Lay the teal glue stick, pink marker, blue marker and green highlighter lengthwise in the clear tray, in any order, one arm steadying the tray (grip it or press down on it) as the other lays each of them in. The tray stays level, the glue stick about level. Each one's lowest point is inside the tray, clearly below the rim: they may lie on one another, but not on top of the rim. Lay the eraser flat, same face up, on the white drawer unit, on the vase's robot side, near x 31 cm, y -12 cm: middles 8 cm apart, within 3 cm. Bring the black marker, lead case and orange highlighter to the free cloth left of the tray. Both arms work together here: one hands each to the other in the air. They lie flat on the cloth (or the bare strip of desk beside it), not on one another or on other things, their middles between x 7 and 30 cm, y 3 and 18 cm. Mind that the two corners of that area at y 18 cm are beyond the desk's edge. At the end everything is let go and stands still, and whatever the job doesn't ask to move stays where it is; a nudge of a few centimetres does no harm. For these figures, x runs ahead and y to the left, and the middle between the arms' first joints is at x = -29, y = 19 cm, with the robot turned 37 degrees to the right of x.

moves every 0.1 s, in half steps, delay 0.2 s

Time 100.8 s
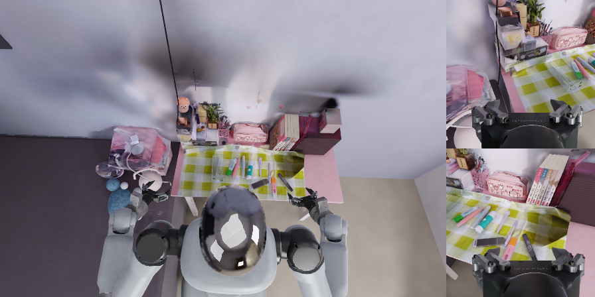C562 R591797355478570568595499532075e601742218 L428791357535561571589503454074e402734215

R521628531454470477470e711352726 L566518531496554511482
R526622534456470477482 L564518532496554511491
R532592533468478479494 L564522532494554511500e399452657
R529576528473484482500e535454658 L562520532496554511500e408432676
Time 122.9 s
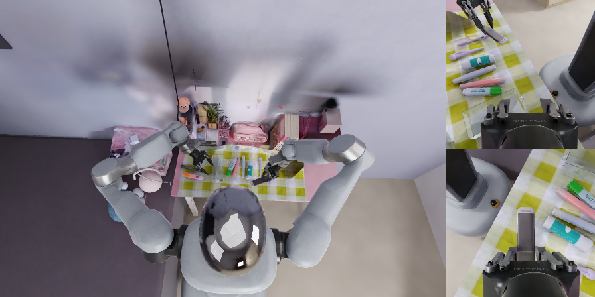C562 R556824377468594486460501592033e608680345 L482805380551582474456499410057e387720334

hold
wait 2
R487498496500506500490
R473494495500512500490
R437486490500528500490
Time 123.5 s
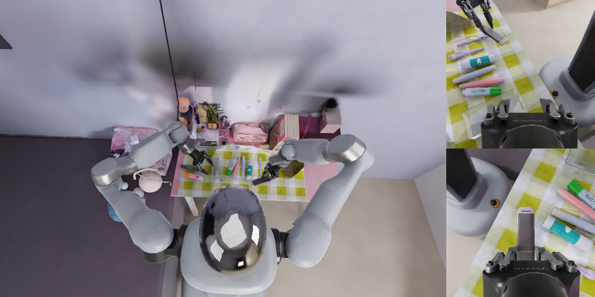C562 R555824376469594486462501593033e609680345 L482804381551582474456500410057e387720334

R411478487500540500490
R386472477500546502490e515510491
R380472476500550502490e517526493 Le499484506
R375472469499552504490 L502502500e499482508
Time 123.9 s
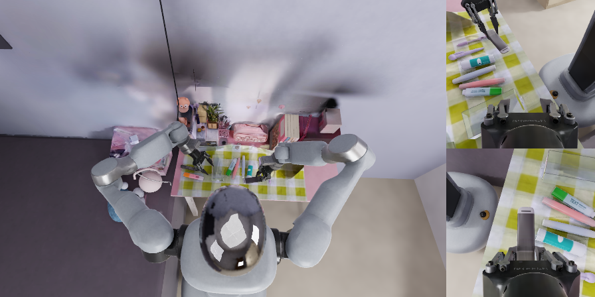C562 R540821376467594497490500599033e609681345 L482804381551582474456500410057e387719334

R375472469499550504490
R383474469498546502490 L513510492
R390476472498544502490 L524518486
R417482478500530502490e453512532 L541530477
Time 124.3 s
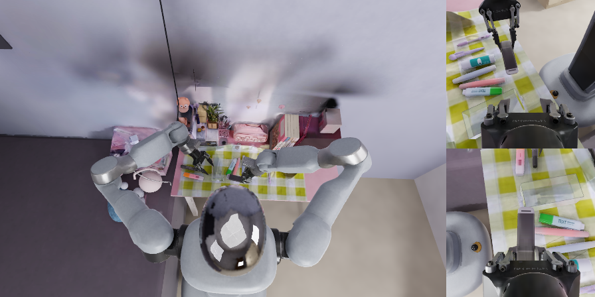C562 R517815372468594510529500596033e608686346 L483805381551582475456500410057e388719335

R442488481500518502490e448488529 L548538474
R477496496500508498490 L548538472
R495502497 L544534474
R502502502e473466509 L529522481
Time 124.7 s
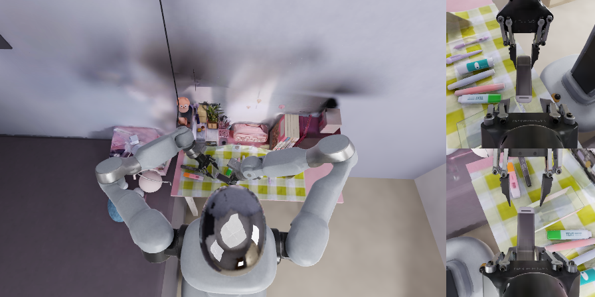C562 R505812369469594515544501590033e601688351 L492811376551582475456500410057e390722336

R503502504e467456510 L518514487
R505502507 L505508495500500500460
R505504503 L504508497500502500460
Re481476505 L500506498500502500460
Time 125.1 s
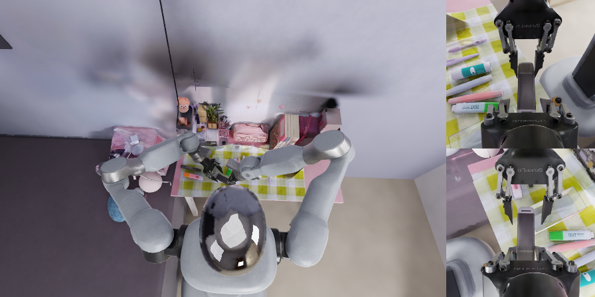C562 R505812369469594514544501590033e597683352 L496814374552582475456500410047e392724337

Re479474506 L500504498500500500468
L500504498500500500468
L500504498498500500468
hold
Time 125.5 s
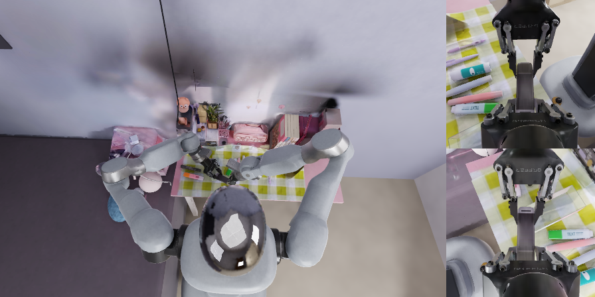C562 R505813369470594514544501590033e596682353 L496814374552582474455500411033e392724338

R498498502
R498498502
hold
hold
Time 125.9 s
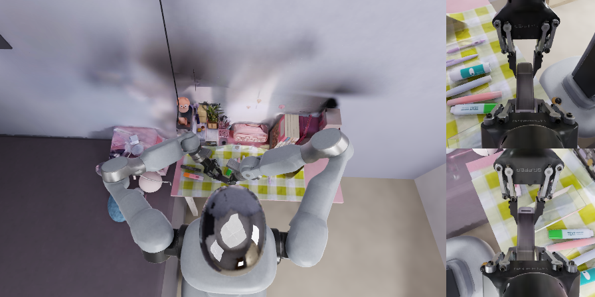C562 R505813369470594514545501590033e595681353 L496814374552582474455500411033e393724338

hold
R498498502502500502520
R498496502502500502520
R500496500500500500518e490486502
R505502495498500498506e488488502 L502494502
R515500491 L490500502502498500490
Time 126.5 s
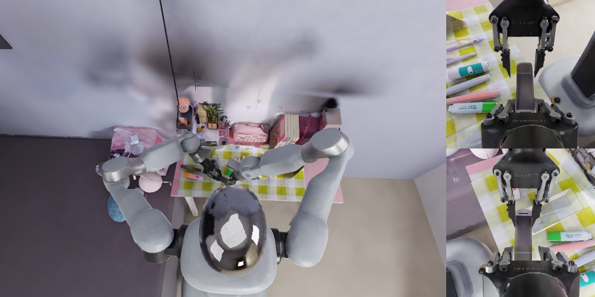C562 R505812370469594515545500589050e595680352 L495815373551582473455499411033e392723338

R524494488 L476508502502496500490
R530490495500508500500 L441524500500490500490
R534492506502516502500e516480487 L417534500500486498490
R524504536504532501487e508502497 L396544499500482500490
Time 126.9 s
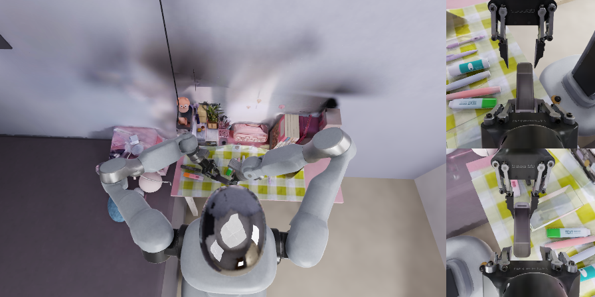C562 R508811369469594516546500589051e597679352 L490817374552582476458500409033e389723334

R518518560506544501487 L390548498500480500490
R507524576509552503491 L388550497500480500490e457504436
R508526580507554503500 L388550499498480500490e463506439
R504524581507552503500 L413540503500484500490
